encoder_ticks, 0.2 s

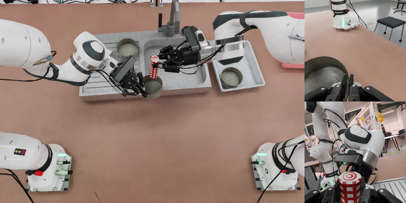R joints 34 13 4 -130 111 109 -132, 352 29 319, -18 98 -4, 96 16 -22, 38. L joints -9 11 -31 -137 -70 123 138, 265 73 191, -48 -71 -52, -83 56 0, 9. Camera -99 33 1037, 36 1 -93, 0 -100 -1
2436,2192,2095,574,3308,3285,550,38,1948,2173,1696,492,1255,3442,3619,9

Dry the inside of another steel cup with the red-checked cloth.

2431,2170,2098,556,3296,3293,561,0,1948,2173,1696,492,1255,3442,3619,0
